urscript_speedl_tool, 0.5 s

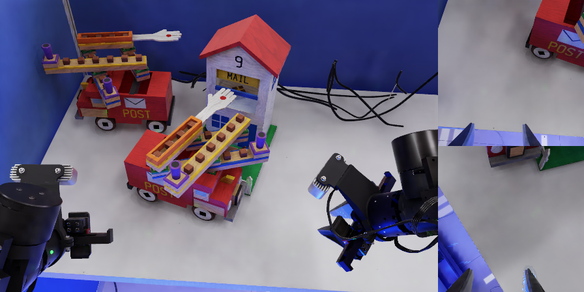R 191 514 318, -44 81 37, 59 -5 81, 37. L -214 506 303, -1 67 74, 100 -1 3, 36. Camera 701, 2 73 68, 100 -3 0

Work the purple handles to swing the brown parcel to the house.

speedl(in_tool([-0.170, -0.016, -0.042, -0.69, -0.22, 0.33]), a=5) # right
rq_move(144) # right
speedl(in_tool([-0.122, -0.105, -0.025, 0.03, -0.33, -0.27]), a=5) # left
rq_move(145) # left
